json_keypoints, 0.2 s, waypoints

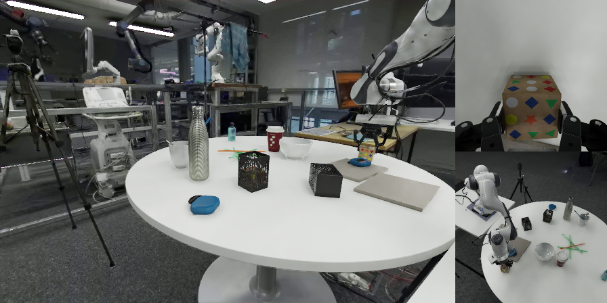R 564 -437 38, 1 0 -100, -93 -36 -1, 56. Camera 71 625 300, 82 -51 -26, -53 -85 1
{"arm": {"points": [562.9, -437.0, 158.0, 599.6, -423.5, 38.3, 528.4, -451.1, 37.7]}}

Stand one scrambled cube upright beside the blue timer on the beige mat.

{"arm": {"points": [555.3, -433.5, 191.5, 572.1, -426.9, 71.5, 537.7, -439.8, 71.6]}}
